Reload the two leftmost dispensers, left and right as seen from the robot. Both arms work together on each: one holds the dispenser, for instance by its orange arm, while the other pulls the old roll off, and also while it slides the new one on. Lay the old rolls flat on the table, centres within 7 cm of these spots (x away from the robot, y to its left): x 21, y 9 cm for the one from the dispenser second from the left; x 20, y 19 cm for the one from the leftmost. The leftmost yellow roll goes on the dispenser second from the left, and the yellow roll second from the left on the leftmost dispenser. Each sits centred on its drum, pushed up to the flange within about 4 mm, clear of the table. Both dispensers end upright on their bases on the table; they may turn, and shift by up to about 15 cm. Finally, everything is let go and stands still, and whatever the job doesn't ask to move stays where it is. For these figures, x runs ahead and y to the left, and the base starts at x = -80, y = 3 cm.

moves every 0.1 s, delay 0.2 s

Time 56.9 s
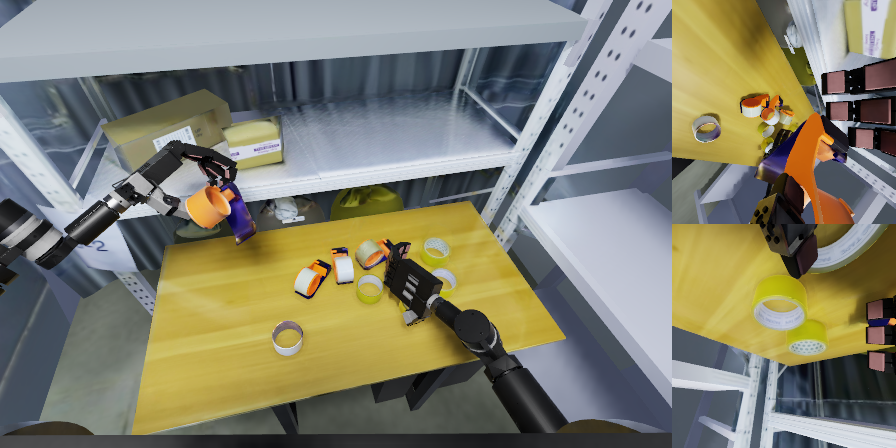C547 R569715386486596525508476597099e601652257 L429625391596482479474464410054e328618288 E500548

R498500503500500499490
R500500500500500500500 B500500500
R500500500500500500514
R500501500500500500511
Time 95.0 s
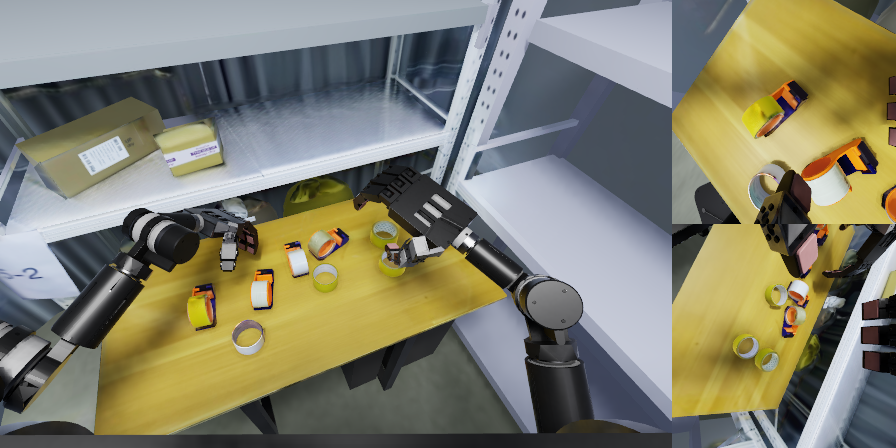C548 R533638366409542498500505600095e597650252 L426689379571566475544431443117e381634288 E500548

B490520482
B490520482
B490520482
B491520483
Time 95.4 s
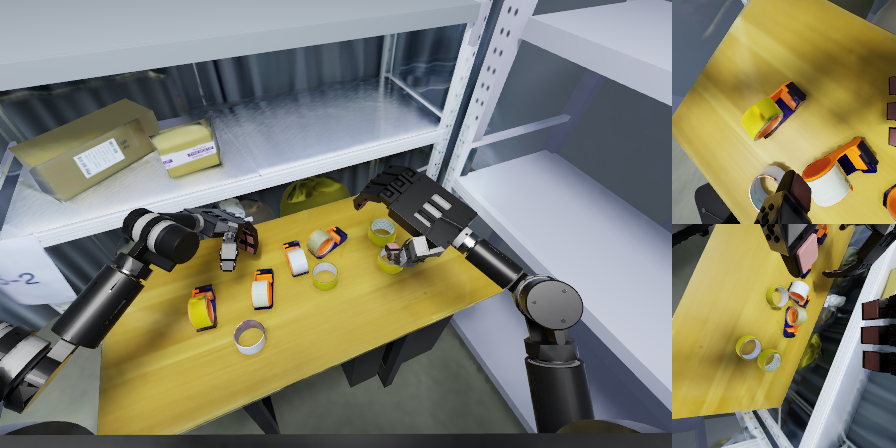C548 R527639371409542499501505600095e591651256 L421690385571566475543431442117e375636294 E500548

B491520483
B491520483
B491520482
B491520482
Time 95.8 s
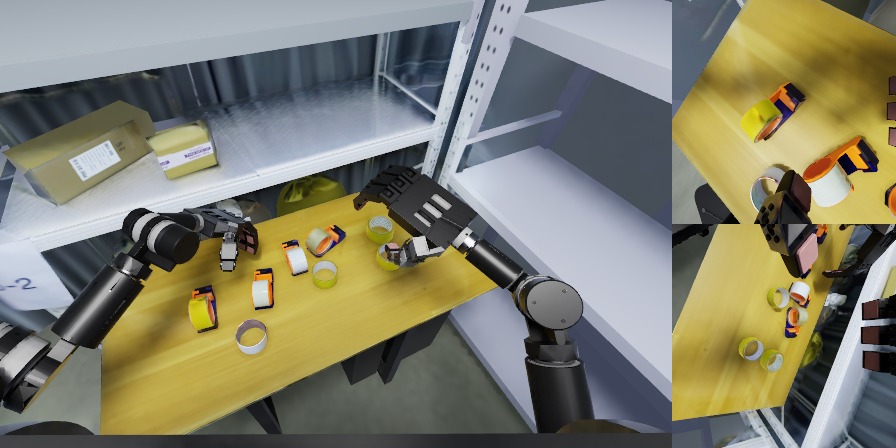C549 R534641366409542499501505600095e597653252 L427692380571566475544431442117e381638290 E500548

B491520482
B493516486
B495511490
B497507494
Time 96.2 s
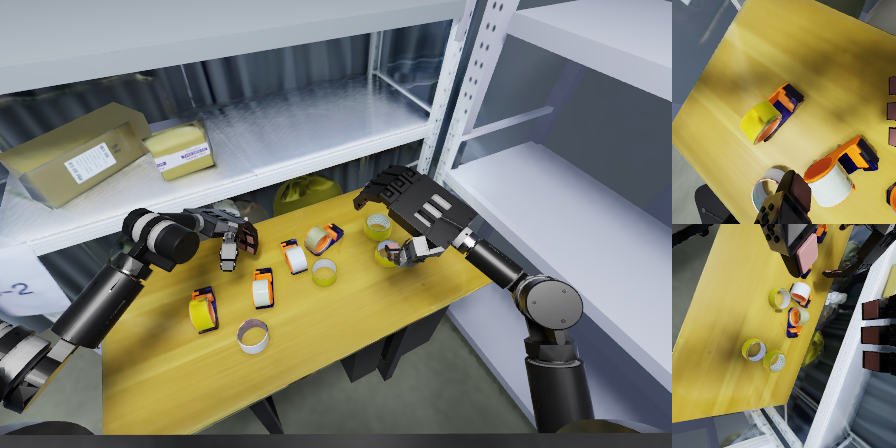C549 R529638369409542498500505600095e594650255 L423689382571566475544431443117e378635291 E500548

hold
hold
hold
hold
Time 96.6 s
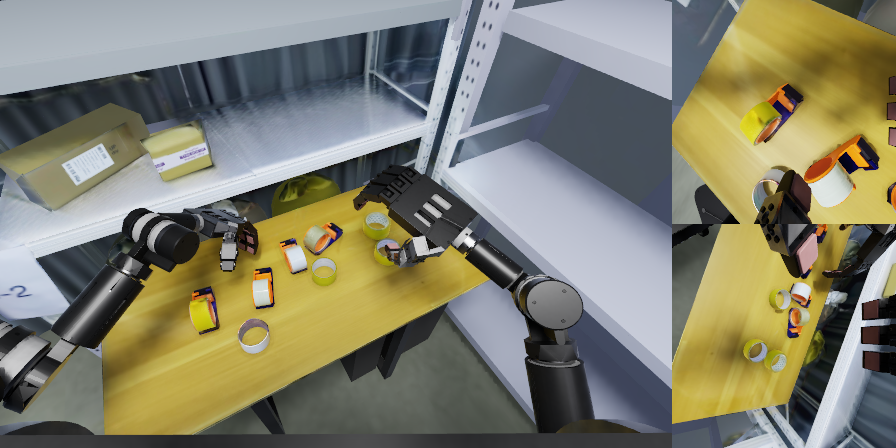C548 R530640367409542499501505600095e593653252 L424691381571566475543431442117e377637291 E500548

hold
L502502497500502499500e498501498
L508506492502507496500e492506491
L515510485506512493500e485512481
L518511479508515490500e480516473
